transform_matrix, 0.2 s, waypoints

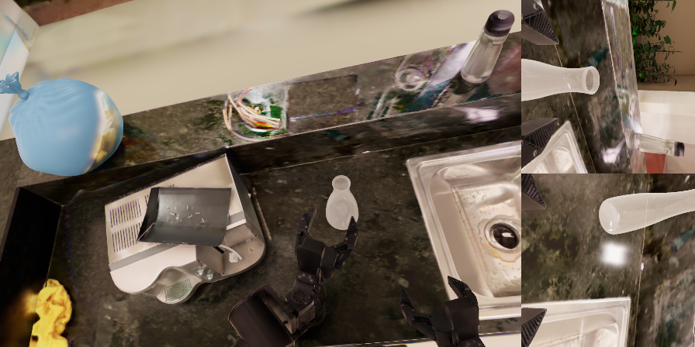R 263 -237 121, 80 10 -59, 14 -99 3, 103. L 427 -53 237, 85 -41 -34, -43 -90 0, 85. Camera 148 -28 1048, 45 16 -88, -8 -97 -22
right matrix: 0.586 0.140 0.798 0.263 0.106 -0.990 0.096 -0.237 0.803 0.028 -0.595 0.121; gripper: 0.103
left matrix: 0.305 -0.435 0.847 0.427 -0.150 -0.901 -0.408 -0.053 0.941 -0.002 -0.340 0.237; gripper: 0.085

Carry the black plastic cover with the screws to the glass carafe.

left matrix: 0.291 -0.451 0.844 0.423 -0.175 -0.892 -0.417 -0.040 0.941 -0.026 -0.339 0.243; gripper: 0.084
